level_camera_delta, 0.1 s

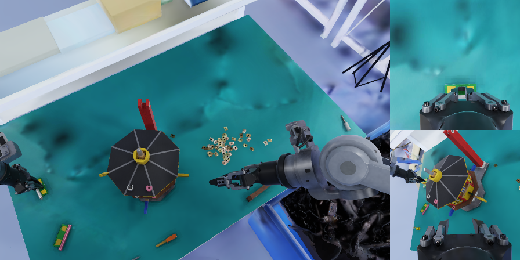R 58 647 191, -70 71 11, 67 60 44, 47. L -499 869 236, 11 99 7, 59 0 -81, 13. Camera 906, 0 89 45, 100 0 0

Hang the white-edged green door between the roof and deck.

R500500500500500500499 L501471504501500500487
